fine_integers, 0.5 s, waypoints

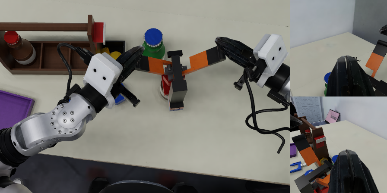R 372 -104 280, 50 86 -11, 86 -51 -1, 0. L 337 42 285, 82 -56 -10, -56 -83 0, 0. Camera 80 3 967, 25 3 -97, 11 -99 0
37207,-10420,27997,-16965,-9572,-15027,0,33730,4161,28463,19797,-6052,17969,0

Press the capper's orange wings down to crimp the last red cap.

36697,-9951,25868,-16864,-9527,-15118,0,33564,3696,26031,19845,-6183,18029,0
